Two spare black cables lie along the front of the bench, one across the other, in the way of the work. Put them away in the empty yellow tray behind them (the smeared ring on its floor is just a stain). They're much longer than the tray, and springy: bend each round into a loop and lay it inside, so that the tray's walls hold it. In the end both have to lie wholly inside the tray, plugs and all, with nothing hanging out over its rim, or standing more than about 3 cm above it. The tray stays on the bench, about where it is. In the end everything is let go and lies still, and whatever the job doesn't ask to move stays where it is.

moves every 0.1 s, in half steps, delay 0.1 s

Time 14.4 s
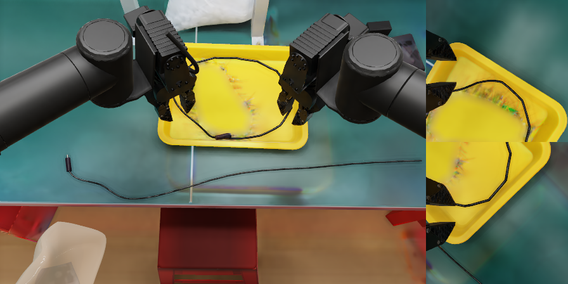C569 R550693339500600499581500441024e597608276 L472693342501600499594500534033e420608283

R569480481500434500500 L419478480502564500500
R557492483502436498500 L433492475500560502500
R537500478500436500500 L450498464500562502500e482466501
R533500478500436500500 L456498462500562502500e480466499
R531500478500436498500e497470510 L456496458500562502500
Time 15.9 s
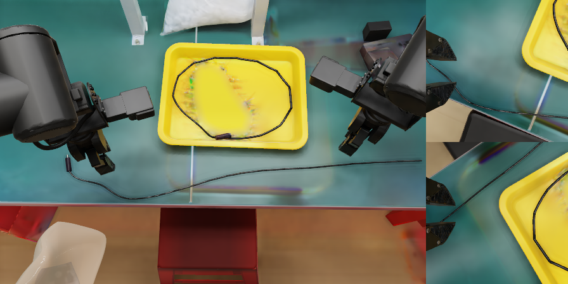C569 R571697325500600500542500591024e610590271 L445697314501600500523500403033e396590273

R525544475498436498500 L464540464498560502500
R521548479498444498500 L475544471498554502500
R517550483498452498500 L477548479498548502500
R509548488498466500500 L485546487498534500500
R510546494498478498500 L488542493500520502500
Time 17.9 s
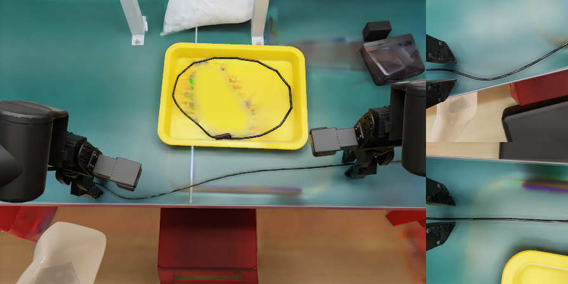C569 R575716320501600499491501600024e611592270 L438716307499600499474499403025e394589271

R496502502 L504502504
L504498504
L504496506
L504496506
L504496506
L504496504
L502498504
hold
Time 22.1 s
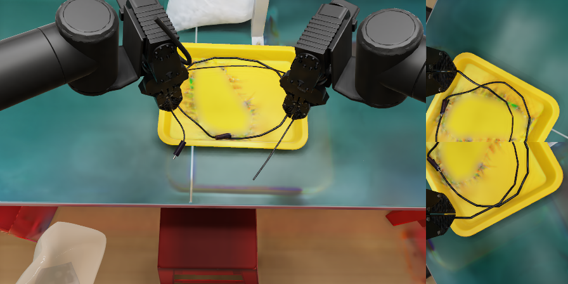C569 R540688338500600500579500439002e595598280 L481684341500600501584500555002e420599286

R449518513500562500498e454556510 L558520501498440500498e552554505
R455518512500562500498e450562506 L554524503498438498498e556562501
R467522512500562504498 L544528508498436496498
R479518513500558502498 L535524516498436498498
R489514515500550502498 L525518523500444498498
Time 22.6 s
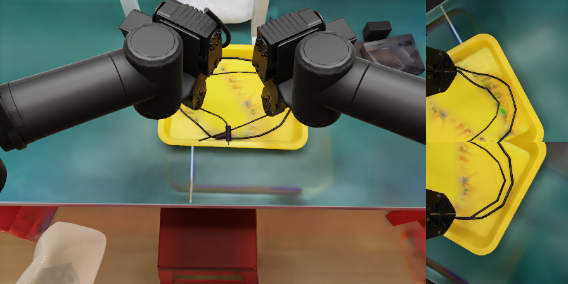C569 R531693341501600500534500406002e585608283 L491689344500600500540500592002e433608287

R491512514500540502498e464538498 L519516521500452498498e562532497
R497510512500530500498e474536493 L511512517498464500498e552530493
R494510504500524502498 L512514507496472498498
R498502502500512502498 L506508504498486498498
R500498504 L504502500
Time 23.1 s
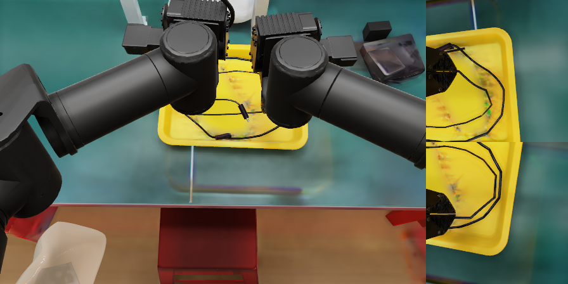C569 R530696343500600500510500400002e578614283 L494692349500600500511500599002e444613287

R502498504
R502498504
R502498504
R502496504
R502496504
R502498502
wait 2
R500510502 L502510498
R500522502 L502518498
R498538498 L500530496
R496548496 L502534496
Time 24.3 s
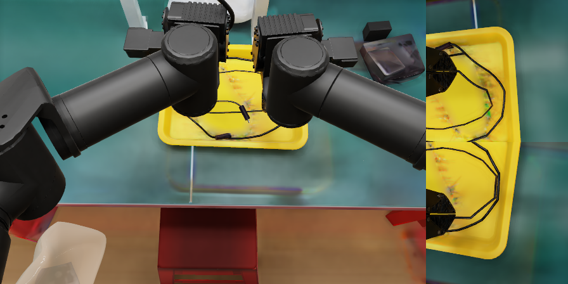C569 R530699344500600501509501400002e577616282 L494695349500600500511500599002e445615286

R496552494 L502542496
R498552494e481536485 L502544498
R498548494e481534485 L500546498
R498548490 L500546498
R498532496 L500536498e517524487
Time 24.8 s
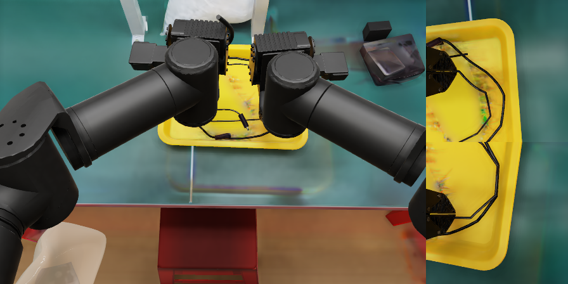C569 R530710344500600501510501400002e573621280 L494706348500600500512500599002e448619284

R500520496 L500526498e515522487
R498510498 L504516494
R498506496 L502506496
R498504496
R498502496
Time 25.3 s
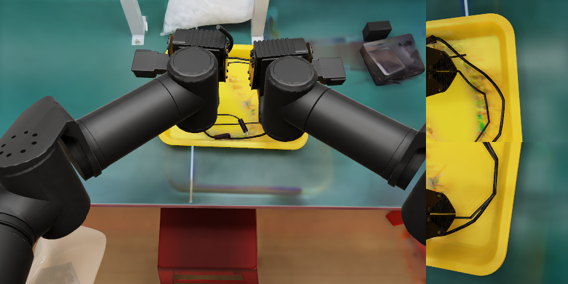C569 R530713344500600501510501400002e572623280 L494709348500600500511500599002e450622282

hold
hold
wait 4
R506502504500484500540 L494498502500512500540
R512502505500472500540 L488498503500526500540
R520502509502468498540 L478498505502534502540
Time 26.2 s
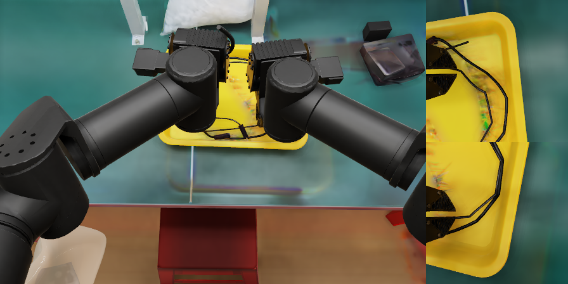C569 R530713344499600500523500403033e574622280 L493709348501600500523500597033e448621283

R522500509502468498521 L476498503502534502522
R520500509500466498510 L478498503500534502511
R523502511500468498500 L478498505500534502500
R518484509502476498500 L480482503502526502500
R514468507502482498500 L480468503502518502500
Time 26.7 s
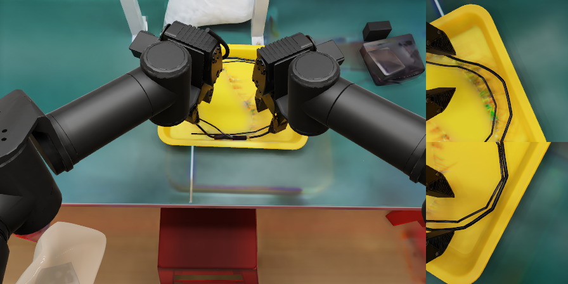C569 R534713345500600500546500411049e579619280 L490707349501600500547499588049e440619283

R512444503500482500500 L486450501500520502500
R514430501500482500500 L486440499500520502500
R546422490502470500500 L449438487502530502500
R571420476502458500500 L419442472500540502500
R587434476502462498500 L406456471500538502500
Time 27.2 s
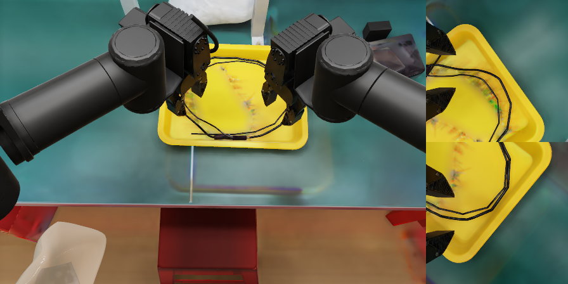C569 R542697342500600500566500425049e590612278 L480693346500600500567500574049e427613283

R575446478502468500500 L421464472500534500500
R553460481500476500500 L441476475500526500500e439464485
R543470486500482498500 L453482482500518502500e455466490
R520482493500490500500 L476490491500510502500
R508492500 L490498497
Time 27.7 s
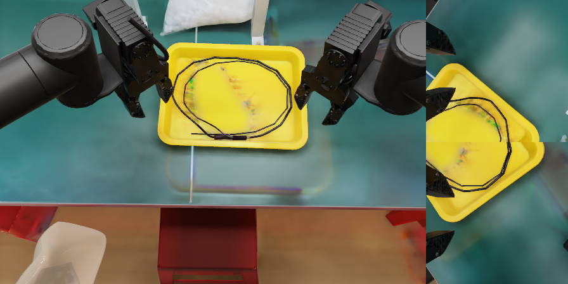C569 R555688337500600500580500440049e604605273 L467687342500600500580499559049e411607280

L498504496
L498504496
L498504496
hold
hold
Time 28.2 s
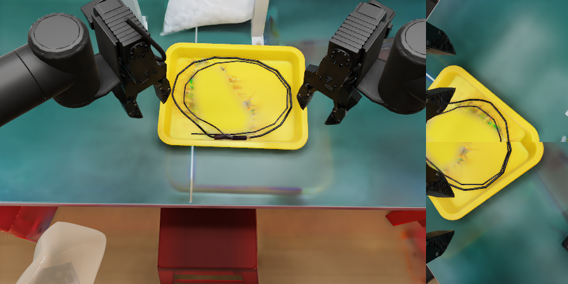C569 R555688338500600500580500440049e604605273 L467687341500600500581500559049e410606279

hold
hold
hold
hold
hold
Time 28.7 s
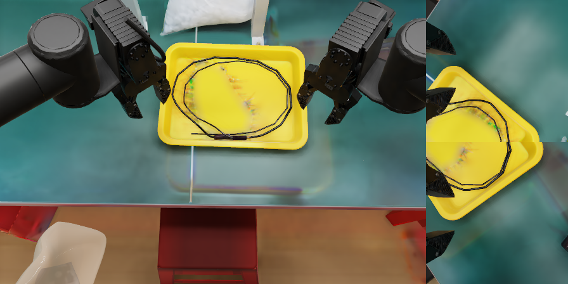C569 R555688338500600500580500440049e604605273 L467687341500600500581500559049e410606279

hold
hold
hold
hold
hold
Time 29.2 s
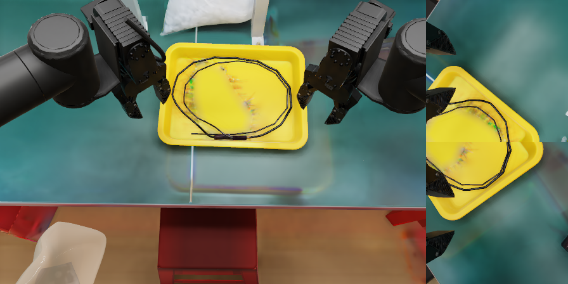C569 R555688338500600500580500440049e604605273 L467687341500600500581500559049e410606279

hold
hold
hold
hold
hold
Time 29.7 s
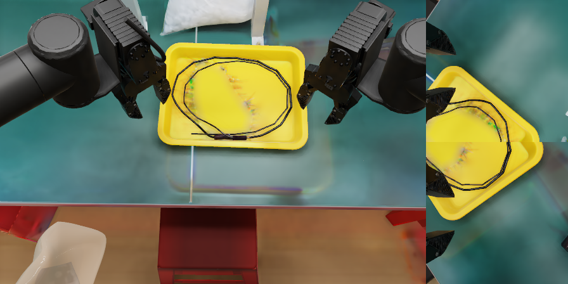C569 R555688338500600500580500440049e604605273 L467687341500600500581500559049e410606279

done
